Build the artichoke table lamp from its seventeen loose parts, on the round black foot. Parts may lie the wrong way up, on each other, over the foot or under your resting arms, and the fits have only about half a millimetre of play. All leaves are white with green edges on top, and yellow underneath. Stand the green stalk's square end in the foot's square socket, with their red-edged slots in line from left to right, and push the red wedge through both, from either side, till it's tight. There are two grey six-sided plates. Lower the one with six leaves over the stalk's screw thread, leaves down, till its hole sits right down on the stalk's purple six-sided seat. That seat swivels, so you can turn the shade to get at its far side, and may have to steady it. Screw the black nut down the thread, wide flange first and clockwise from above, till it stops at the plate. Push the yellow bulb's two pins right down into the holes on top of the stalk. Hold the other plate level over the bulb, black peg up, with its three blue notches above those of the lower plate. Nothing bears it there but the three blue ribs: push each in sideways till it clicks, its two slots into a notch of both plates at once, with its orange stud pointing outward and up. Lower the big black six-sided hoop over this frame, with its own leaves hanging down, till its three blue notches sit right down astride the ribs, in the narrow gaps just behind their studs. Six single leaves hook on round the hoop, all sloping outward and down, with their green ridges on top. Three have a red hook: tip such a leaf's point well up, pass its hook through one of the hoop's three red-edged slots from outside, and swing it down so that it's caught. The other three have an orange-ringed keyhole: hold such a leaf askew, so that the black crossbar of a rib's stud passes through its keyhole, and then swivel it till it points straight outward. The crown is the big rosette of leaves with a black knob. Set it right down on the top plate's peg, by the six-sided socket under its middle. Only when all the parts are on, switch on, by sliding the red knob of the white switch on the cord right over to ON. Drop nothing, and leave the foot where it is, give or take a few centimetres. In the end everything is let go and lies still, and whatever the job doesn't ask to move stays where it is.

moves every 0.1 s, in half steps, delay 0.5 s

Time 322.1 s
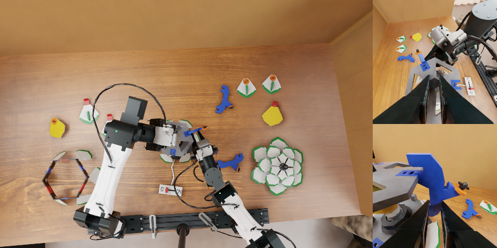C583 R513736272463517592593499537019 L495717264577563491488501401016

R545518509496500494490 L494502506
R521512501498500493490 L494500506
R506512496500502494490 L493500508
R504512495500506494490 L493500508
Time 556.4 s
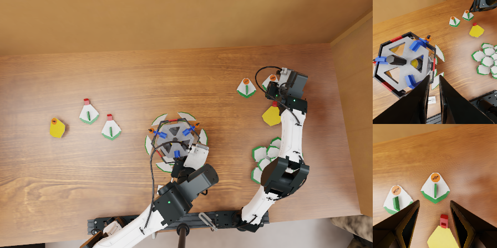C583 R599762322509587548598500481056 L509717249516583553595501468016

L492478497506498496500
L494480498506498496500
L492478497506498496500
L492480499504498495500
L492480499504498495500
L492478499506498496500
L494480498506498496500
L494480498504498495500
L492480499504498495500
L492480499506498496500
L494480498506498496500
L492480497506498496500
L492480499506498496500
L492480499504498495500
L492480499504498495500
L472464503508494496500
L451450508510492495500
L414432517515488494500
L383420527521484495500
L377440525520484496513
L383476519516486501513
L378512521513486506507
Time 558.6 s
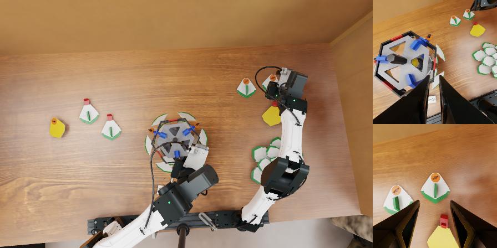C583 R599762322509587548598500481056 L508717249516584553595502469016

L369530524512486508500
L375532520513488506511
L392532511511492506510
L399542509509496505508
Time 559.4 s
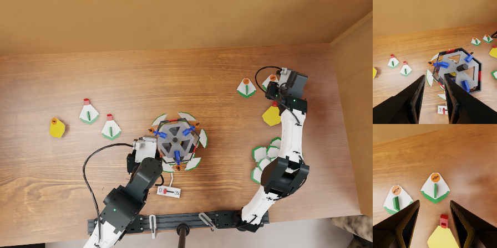C583 R599762322509587548598500481056 L470708259506571570600502490039

L434560500503504503514
L431566504506502502507
L413578506508498501500
L407590506506496502505
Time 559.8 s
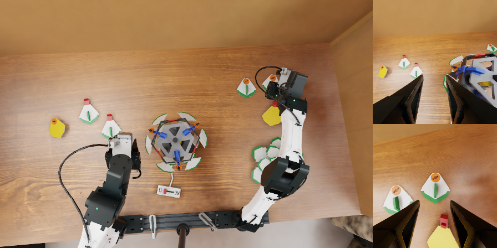C583 R599762322509587548598500481056 L452714263498566575600503500042

L416594505504500501505
L422602505503502499500
L422618505501500498500
L429630503499500497500
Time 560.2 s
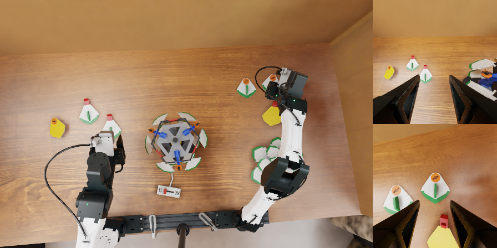C583 R599762322509587548598500481056 L437723267493561579600504507055

L434634500499500496500
L444636497499502496500
L448634497498502495500
L469612504496504494500
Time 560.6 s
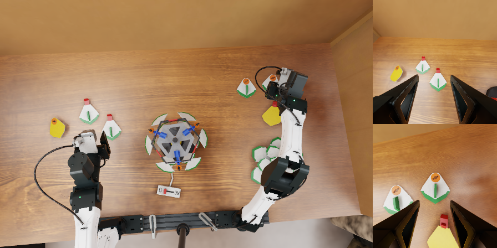C583 R599762322509587548598500481056 L416736272485553583599504516060

L485584514494504494500
L498550518496506494500
L498522525501504496500
L496496530507504498500
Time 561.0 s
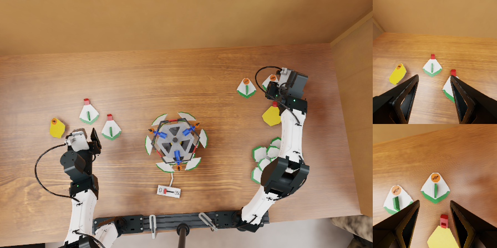C583 R599762322509587548598500481056 L404752275481549585598504520060

L497492527507504498500
L501496522505504498500
L504498518505504498500
L505496517505504498500
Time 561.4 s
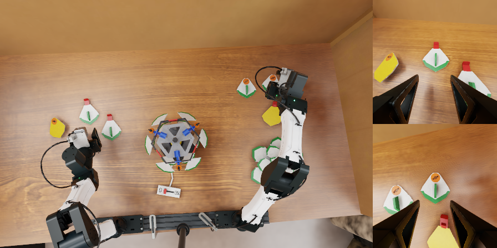C583 R599762322509587548598500481056 L400767277482554582598502520060

L503496516
L502494511
L504492508
L504492506
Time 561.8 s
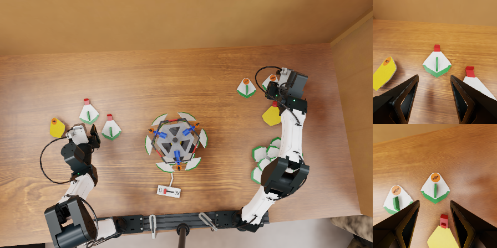C583 R599762322509587548598500481056 L399768281482553583598502520060

L506492506
L504492506
L505492504
L505492504
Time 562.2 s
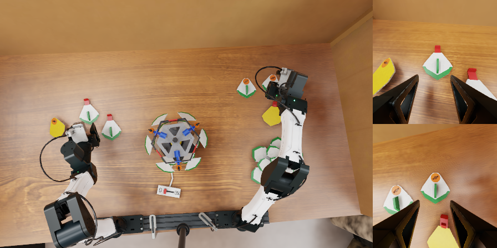C583 R599762322509587548598500481056 L398769282482552583598502520060

L507492505
L504492506
L505492504
L504492506
L507492505
L507492505
L505494504
L505492504
L505494504
L507494505
L507494505
L505494504
L505494504
L505494504
L507494505
L507494505
L505496504
L506496502
L505496504
L505496504
L505496504
L505496504
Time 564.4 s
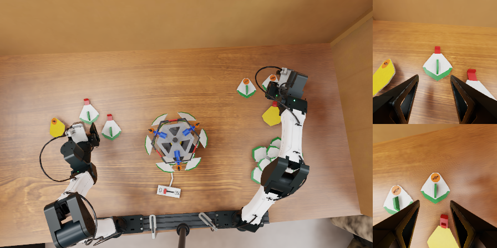C583 R599762322509587548598500481056 L398768283482552584598502520060

L505494504
L504496501
L504496501
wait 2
L498508523501500498482
L496518541500498500482
L497518539500498500491
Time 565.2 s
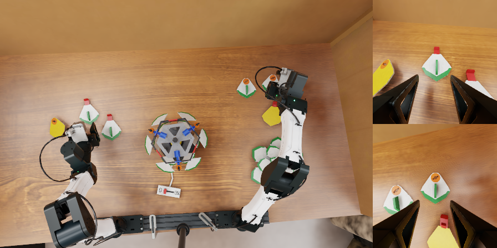C583 R599762322509587548598500481056 L399768283483551584598501520060

L495520532500498500486
L490516528500496500486
L490516528499496502493
L491514525
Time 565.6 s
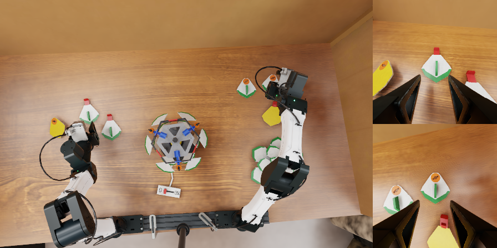C583 R599762322509587548598500481056 L398768285483551584598500519047

L493508514
L492508512
L492508512
L491510514
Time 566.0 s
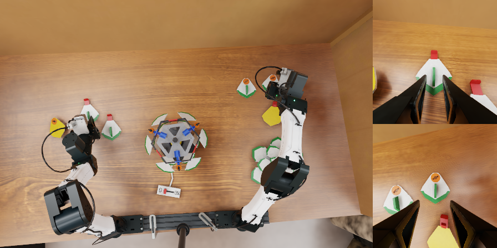C583 R599762322509587548598500481056 L399772291485551585598499518029

L491510514
L491508507
L492506504
L492504499
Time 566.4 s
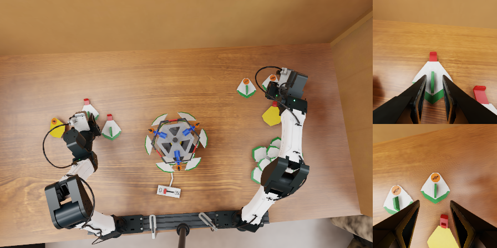C583 R599762322509587548598500481056 L399773295485551585598499517029

L491504497
L489504494
L491504495
L494506494
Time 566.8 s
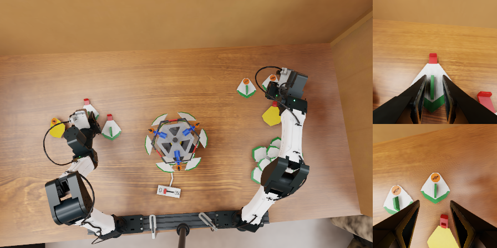C583 R599762322509587548598500481056 L398774297485551585598499518029

L494506494
L494506494
L494508494
L494506494
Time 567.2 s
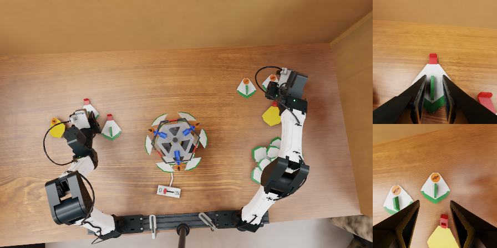C583 R599762322509587548598500481056 L398774297485550585598499518029

L494508494
L494508494
L494508494
L494508494
L494508494
L496506494
L498506495
L499504496
L499506496
L499504496
L499504496
L499504496
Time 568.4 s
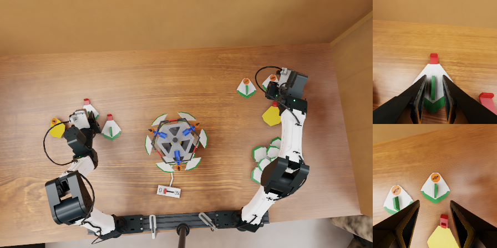C583 R599762322509587548598500481056 L398774297484550585598500518029

L499504496
L499504496
L499504496
L501504496
L501504496
L501504496
L501504496
L501504496498502499472
L501504496498502499472
L503504497498502499491
L501504496
L501504496
L501504496
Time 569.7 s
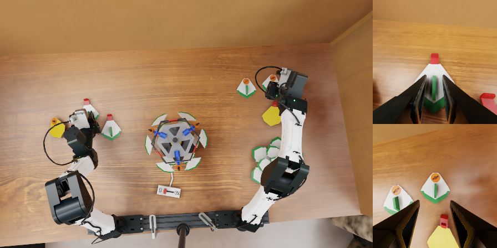C583 R599762322509587548598500481056 L397774297483550585598500519020

L501504496
L501504496
L501504496
L501504496
L501504496
L501504496
L501504496
L501504498
L501504498
L501502498
hold
hold
L501504498
L501504498
hold
L501502498
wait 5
L499490497
L499480497
L508448488497504503496
L517422481496510505496
L544408458490522509496
L565396446491534514496
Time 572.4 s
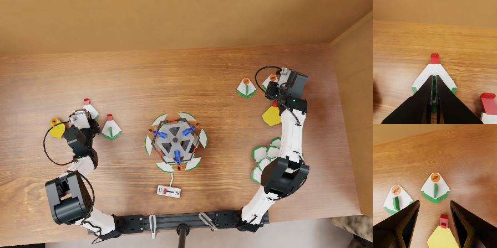C583 R599762322509587548598500481056 L397774297484551585598500519006

L580392441490544518496
L585396443492550518496
L590404442492552518496
L590404442492554518496
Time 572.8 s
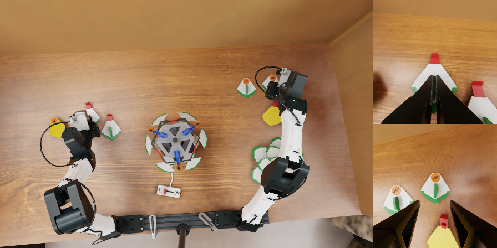C583 R599762322509587548598500481056 L401771289489562577599500515006

L588398448493554519496
L582388459498554518496
L580382464500552519496
L579388462499550516496
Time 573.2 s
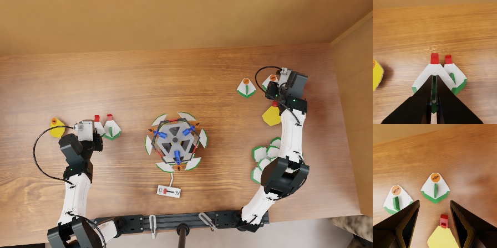C583 R599762322509587548598500481056 L412762275501574567600503496006

L580392460499550516496
L576398457497548516496
L575400454497546516496
L573404454497546516496
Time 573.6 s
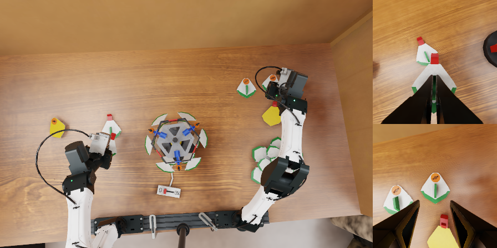C583 R599762322509587548598500481056 L427753258515586548595501468006

L573408460497542514496
L573412466498538512496
L561428500503524510496
L549444530508512507496
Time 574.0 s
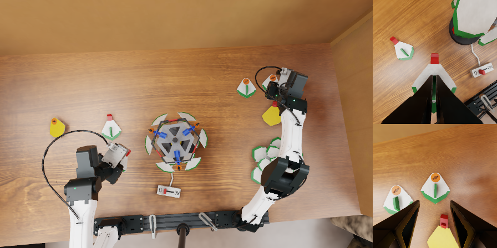C583 R599762322509587548598500481056 L444739242523594525580496440006

L534460543511500504496
L526466541512496502496
L517468536512496502496
L516470533512496502496
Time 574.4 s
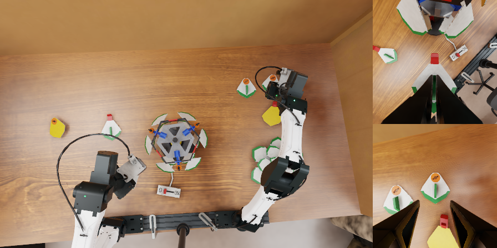C583 R599762322509587548598500481056 L455728232523597510565492424006

L515474531513496500496
L513474530513496500496
L512474527511496500496
L512474527511498500496
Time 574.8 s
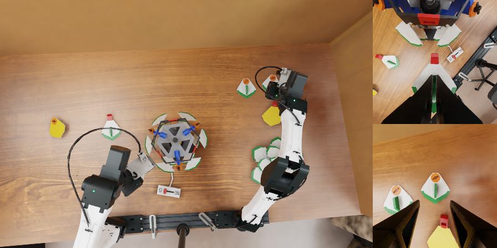C583 R599762322509587548598500481056 L461724235521597508561493421006

L510478525513498500496
L509480522513498500496
L508480520513498500496
L507480522513498500496
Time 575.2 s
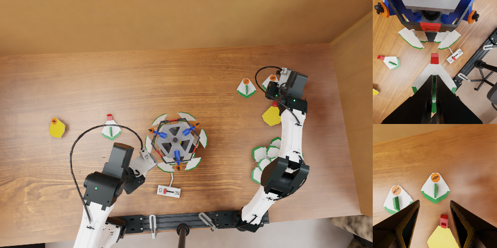C583 R599762322509587548598500481056 L462723236521598508562493422006

L507480522513498500496
L507480522513498498496
L507480522513498498496
L507480522513498500496
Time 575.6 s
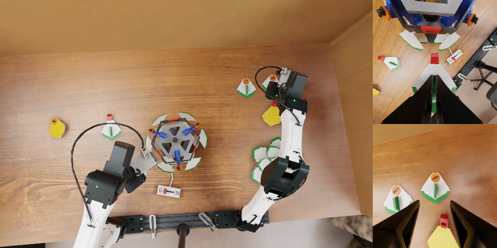C583 R599762322509587548598500481056 L463723237520598507562493422006

L507480522513498498496
L507480522513498498496
L507480522513498498496
L507480522513498498496
L507480522513498498496
L506484519511498500496
L502490511506498500496
L500494506
L501496504
L501496504
L501496504
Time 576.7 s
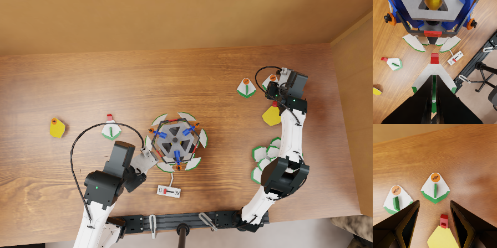C583 R599762322509587548598500481056 L463721239521597511562495422006

L501496504
L501496504
L501496504
L501496504
L501498504
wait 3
L506496506
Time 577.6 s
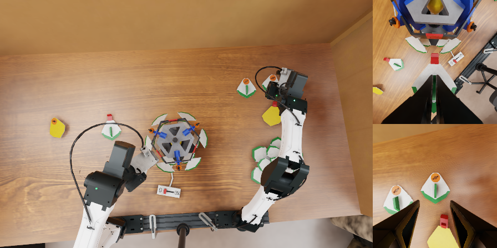C583 R599762322509587548598500481056 L463720239521597512562496422006

L510494508
L513494511
L512496508500500500496
L512496508
L512496508
L508498507
L508498507499500502496
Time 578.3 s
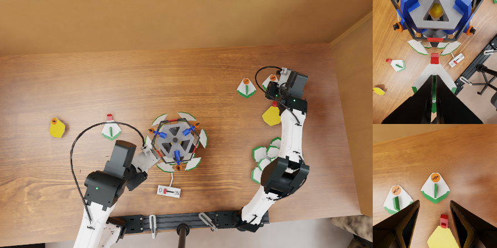C583 R599762322509587548598500481056 L465719241521597514562498422006

L510498508
L509498505
L504500501
hold
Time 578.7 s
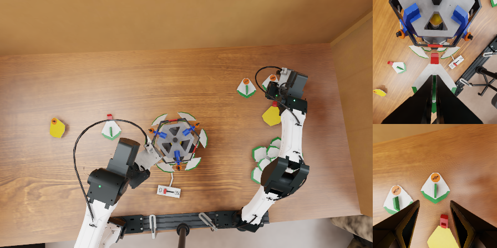C583 R599762322509587548598500481056 L467718243521597514562498422006

hold
L499504497
L499504497
L499504497
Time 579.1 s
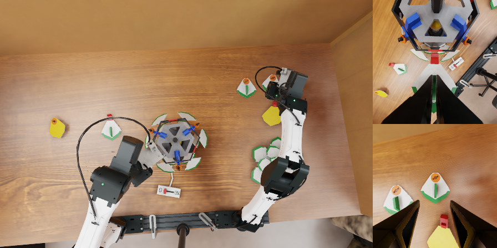C583 R599762322509587548598500481056 L468718244521597515562499421006

L499502496
L498502495
hold
hold
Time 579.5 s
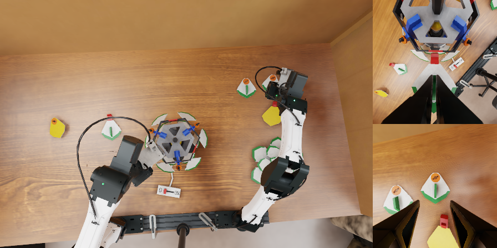C583 R599762322509587548598500481056 L468718244521597515562499422006

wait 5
L503500499
L503500499501500498496
L508500501499500497496
L513500505
L516498510
L517496512
L517494512
L518494510
L513494506
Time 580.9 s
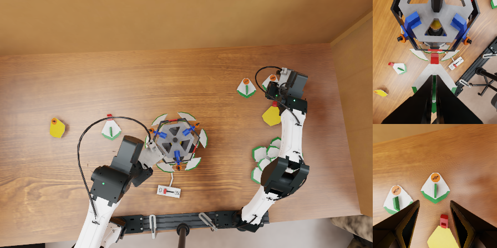C583 R599762322509587548598500481056 L469718244521597514562498422006

L508498503
L504498501
L504498501
L504498501
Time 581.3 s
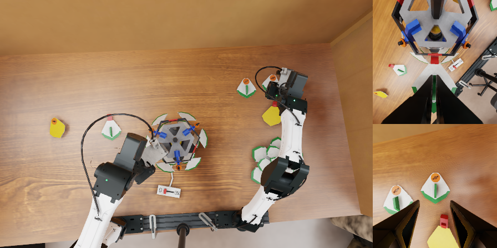C583 R599762322509587548598500481056 L471717246521597514562498421006

L506498502
L504498501
L504498501
L504498501
L504498501
L504498501
L504500501
L504500499
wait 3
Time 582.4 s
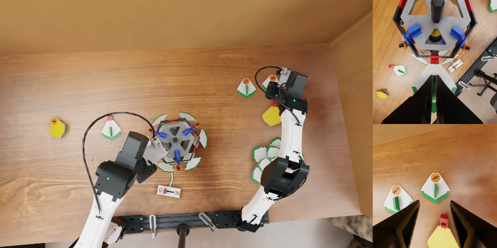C583 R599762322509587548598500481056 L471717246521597514562498422006

hold
L498498499503502497496
L494496500504502495496
L494500498511502487496
L496504494518504479496
L490508486519504475496
L489508482520504473496
L490512480518504472496
L492514480517506470496
L492514480517506470496
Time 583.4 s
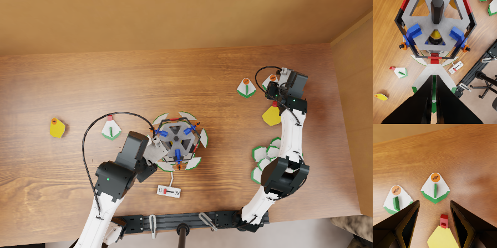C583 R599762322509587548598500481056 L472718248525595519562499421006

L494516481519506471496
L495516479519508471496
L495518477519508471496
L497520478519508471496
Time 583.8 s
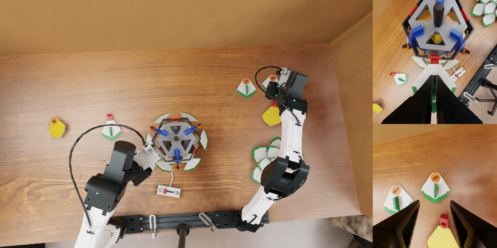C583 R599762322509587548598500481056 L471719247537588530562501422006

L499520478519508471496
L501520479515506469496
L501522479514506467496
L501522479516506467496
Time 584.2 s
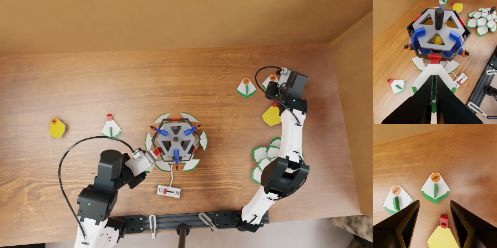C583 R599762322509587548598500481056 L469721246551576541562501422006

L503522480516506467496
L503522480514506467496
L503524478514506467496
L503526478513506469496
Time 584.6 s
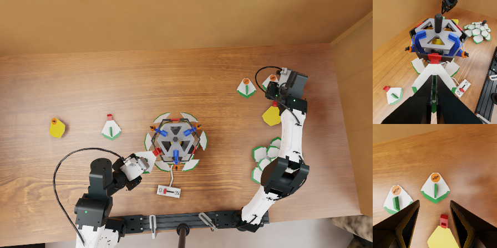C583 R599762322509587548598500481056 L468724246561562549562502421006

L504526476511506468496
L505528479509506467496
L505530479507506467496
L503526478500506475496
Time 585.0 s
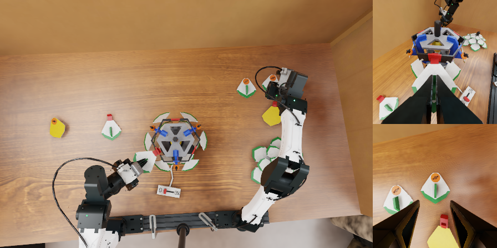C583 R599762322509587548598500481056 L468726246570545556561503421006

L503528478494506481496
L502526482496504482496
L501530485498504482496
L501538485493502483496
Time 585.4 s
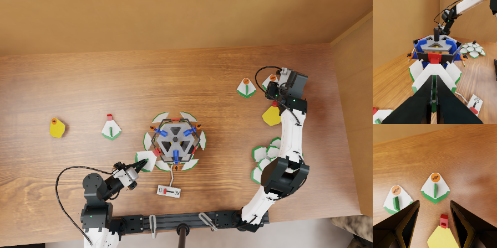C583 R599762322509587548598500481056 L468728246576525560561506421006

L500534487490502486496
L498526487490502492496
L498522487491502495496
L498520487494502498496
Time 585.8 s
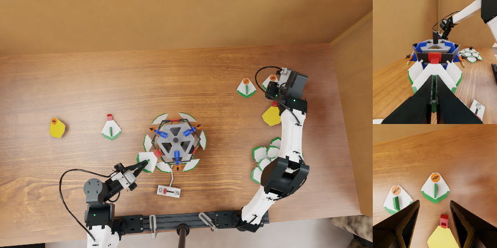C583 R599762322509587548598500481056 L468730245579516559560504420006

L498520487494502498496
L498518489
L498518489
L498518489
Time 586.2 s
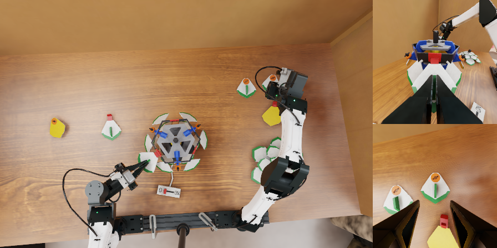C583 R599762322509587548598500481056 L469731245580513559560500420006

L498518487
L498518489
L500514489
L501514490
L499514491
L499514491
L501514492
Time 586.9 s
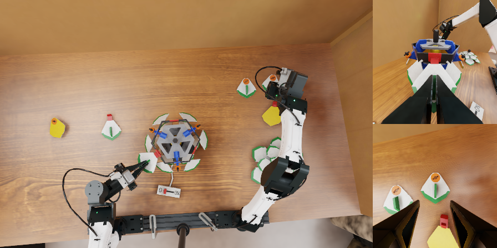C583 R599762322509587548598500481056 L468732244580513559559498420006

L501514492
L501514492
L499514491
L499514491
L500510494
L500510494
L500510494
L500510494
L500510494
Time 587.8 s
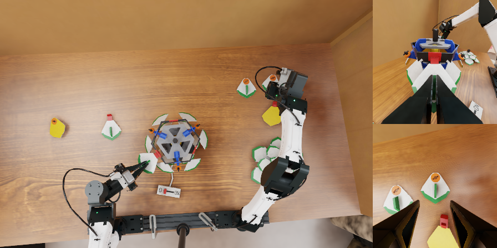C583 R599762322509587548598500481056 L468732244580513558559498419006

L500510494
L500510494
L499506496
L499506497
L501506498
L501506498
L505504493498494499496
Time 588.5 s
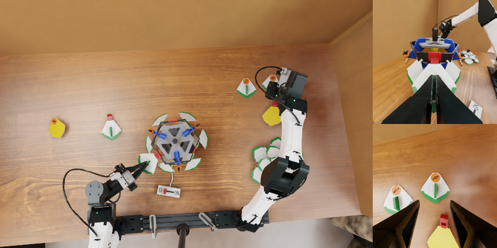C583 R599762322509587548598500481056 L468733243580513558559498419006

L508502488498486499496
L512500485498476499496
L515500486498472499496
L515500488499466497496
L514500490499464497496
L513500492497462497496
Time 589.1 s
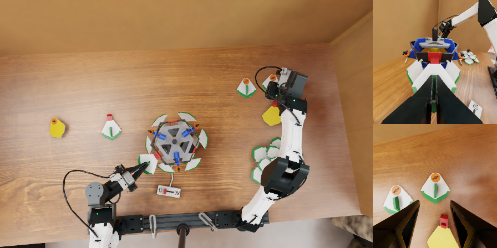C583 R599762322509587548598500481056 L469733242579513560561498421006

L513498494499462497496
L510496497499464497496
L505496498499466497496
L497498501499474497496
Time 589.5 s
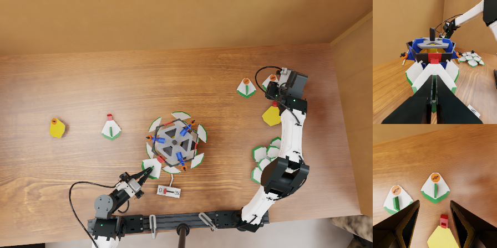C583 R599762322509587548598500481056 L473733238571513570570499429006

L492496506499482497496
L489496509499488497496
L489498507501490498522
L492498506500492500522
